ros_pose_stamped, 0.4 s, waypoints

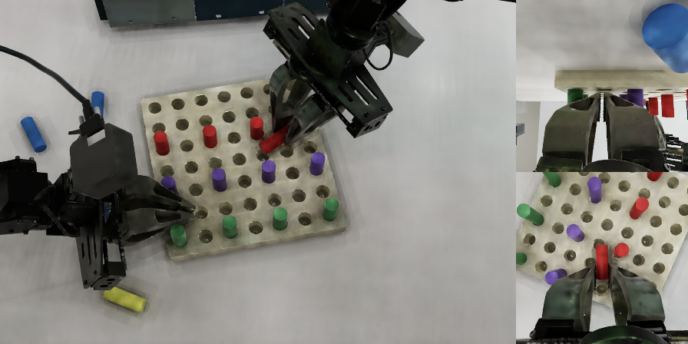R 358 -24 31, -24 35 -90, 82 57 0, 12. L 264 83 28, 16 -81 -56, 98 19 0, 2. Camera -1 5 702, 42 0 -91, 0 -100 0
right_pose: {position: {x: 0.3576, y: -0.0242, z: 0.0306}, orientation: {x: -0.453, y: -0.864, z: -0.102, w: 0.194}}
right_gripper: {position: 0.0118}
left_pose: {position: {x: 0.2643, y: 0.0827, z: 0.0277}, orientation: {x: 0.560, y: 0.682, z: -0.300, w: 0.362}}
left_gripper: {position: 0.0017}

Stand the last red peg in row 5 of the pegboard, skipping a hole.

right_pose: {position: {x: 0.3463, y: -0.0443, z: 0.0645}, orientation: {x: -0.345, y: -0.914, z: -0.153, w: 0.148}}
right_gripper: {position: 0.0000}
left_pose: {position: {x: 0.2623, y: 0.0862, z: 0.0199}, orientation: {x: 0.559, y: 0.691, z: -0.297, w: 0.350}}
left_gripper: {position: 0.0020}
